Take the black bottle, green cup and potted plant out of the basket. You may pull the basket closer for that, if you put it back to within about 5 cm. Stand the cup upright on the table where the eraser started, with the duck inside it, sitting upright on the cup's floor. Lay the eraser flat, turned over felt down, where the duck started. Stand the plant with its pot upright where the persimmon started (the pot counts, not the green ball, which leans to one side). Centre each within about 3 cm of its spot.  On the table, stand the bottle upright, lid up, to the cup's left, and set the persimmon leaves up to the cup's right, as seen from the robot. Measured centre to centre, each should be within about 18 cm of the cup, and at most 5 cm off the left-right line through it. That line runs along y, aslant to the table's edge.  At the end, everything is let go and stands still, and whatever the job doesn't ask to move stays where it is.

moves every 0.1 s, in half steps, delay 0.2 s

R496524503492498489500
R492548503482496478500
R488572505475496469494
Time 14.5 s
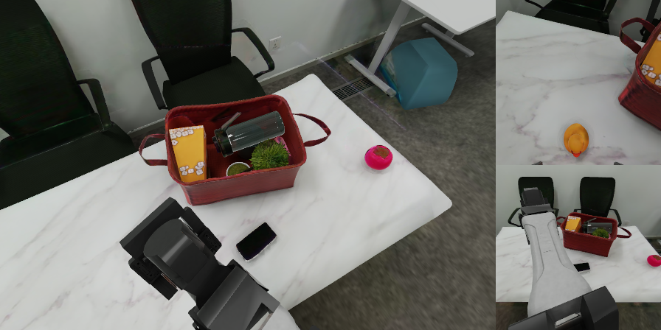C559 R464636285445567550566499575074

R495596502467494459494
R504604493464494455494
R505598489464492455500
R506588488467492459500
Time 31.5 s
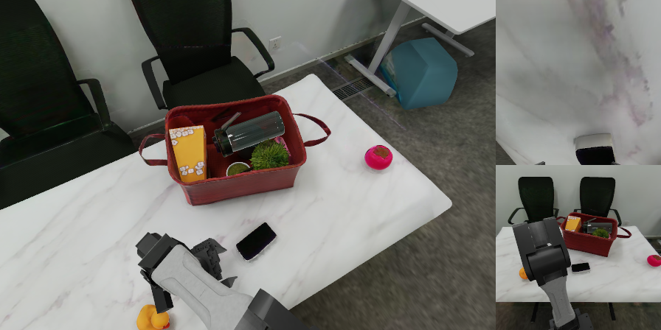C559 R490680285530594514457500590069

R533466532508474493505
R537466528506476492500
R536466527506480492500
R532466525505482494500
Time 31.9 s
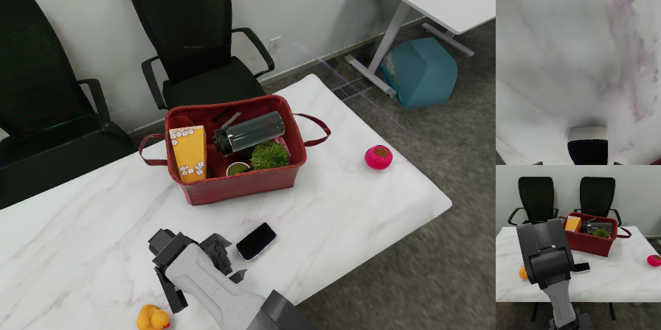C559 R495680289531593518447501585073

R531466523505484494500
R532466521505484494500
R532466521505484494500
R528466516505488494500
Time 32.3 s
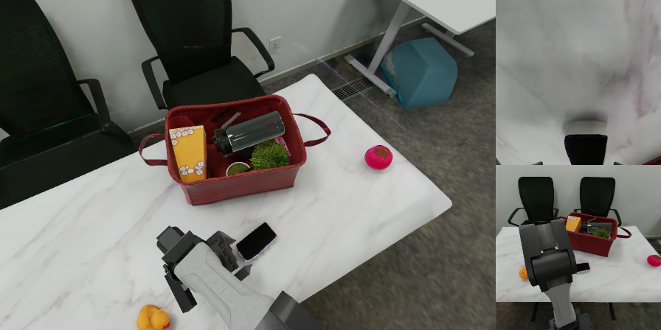C559 R497681292531593520441502581073

R522466514507492495500
R519466512507494495500
R519466507506494496500
R520466505504496496500
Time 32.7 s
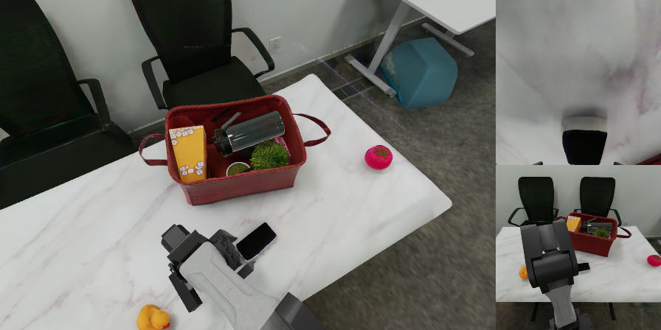C559 R499681293531593522438502579073

R520466505504496496500
R520466505504496496500
R520466505504496496500
R520466505504498496500
R520466505504498496500
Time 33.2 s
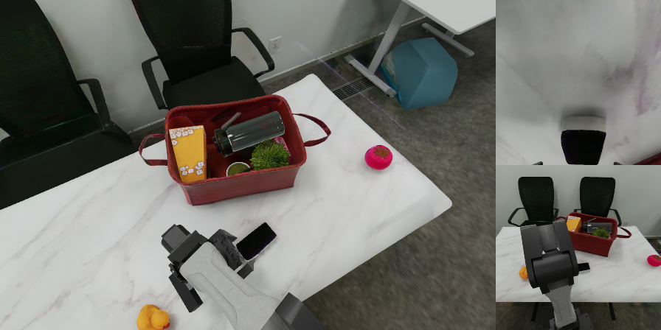C559 R499681293530593522438502578073

R520466505504498496500
R520466505504498496500
R520466505504498496500
R520466505504498496500
R519470503504498496500
R515478501
R510488498
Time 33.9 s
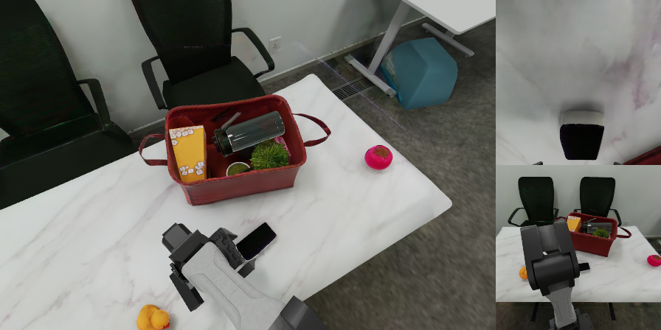C559 R499679294530592524437500578073

R509494496
R506496496
R506496496
R506496496
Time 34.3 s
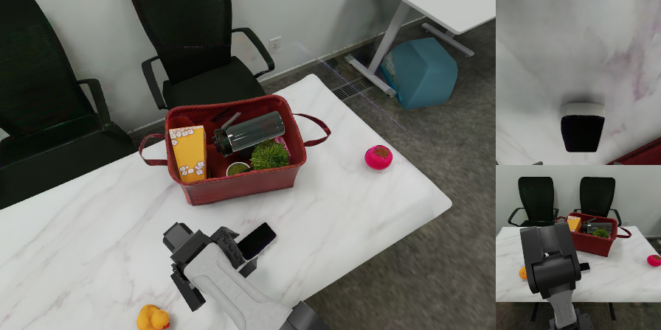C559 R500677295530592526437499577073

R506496496
R506496496
R506496496
R503496499
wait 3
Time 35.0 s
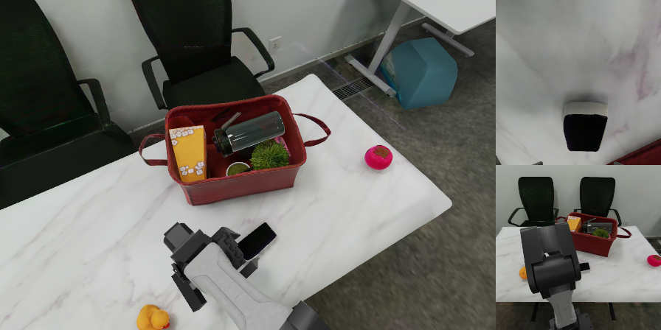C559 R501677294532592525437501577073

hold
R496524507504500496500
R495544513509500491500
R497560514509500487500
R496564512506500488500
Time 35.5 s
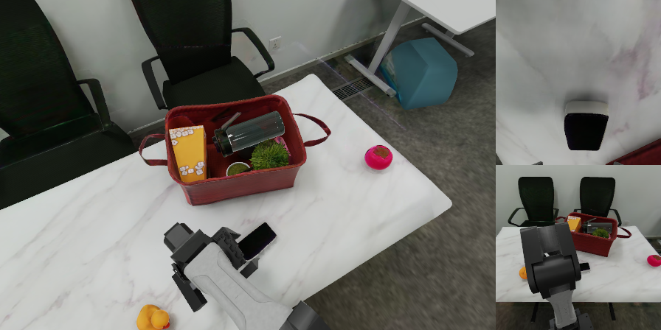C559 R501677295532591526437501577073

R494560508505500494500
R492552507507502499500
R491550504
R493546501
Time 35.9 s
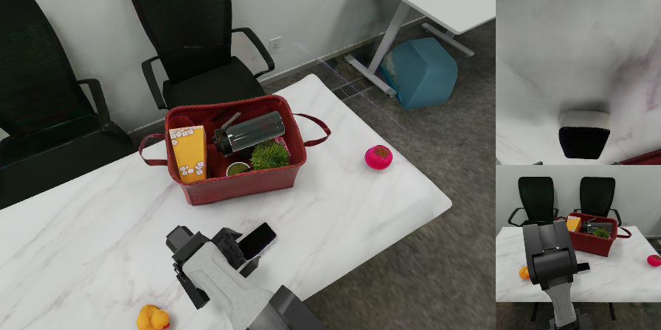C559 R502683297537588528436503577073

R495542497
R496542496
R496544496
R498546495
